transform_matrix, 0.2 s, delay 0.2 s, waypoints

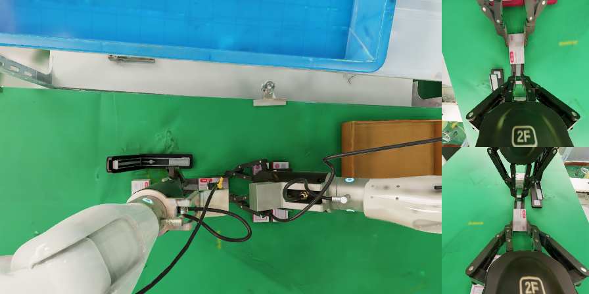R 372 -73 17, -1 76 -65, 100 1 1, 36. L 369 15 20, 0 -18 -98, -100 1 0, 14. Camera 467 -11 679, -1 -9 -100, -2 -100 9
right matrix: -0.015 1.000 -0.006 0.372 0.650 0.015 0.760 -0.073 0.760 0.008 -0.650 0.017; gripper: 0.036
left matrix: -0.011 -1.000 0.001 0.369 -0.984 0.011 -0.176 0.015 0.175 -0.003 -0.984 0.020; gripper: 0.014

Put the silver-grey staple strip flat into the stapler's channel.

right matrix: -0.015 1.000 -0.020 0.371 0.655 0.024 0.755 -0.073 0.755 -0.002 -0.655 0.016; gripper: 0.034
left matrix: -0.013 -1.000 0.020 0.370 -0.984 0.010 -0.178 0.009 0.177 -0.022 -0.984 0.017; gripper: 0.015
